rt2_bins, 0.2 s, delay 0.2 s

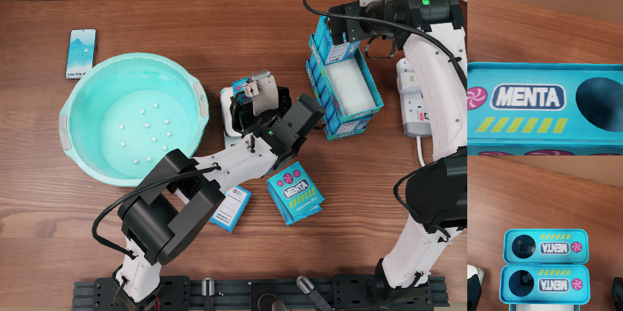R 513 -184 241, 57 17 -80, 27 -96 -1, 88. L 416 11 110, 84 30 -46, 34 -94 1, 80. Camera 25 43 903, 30 1 -95, -1 -100 -2

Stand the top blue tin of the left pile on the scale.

0 128 128 128 128 128 128 0 128 128 124 127 128 127 144
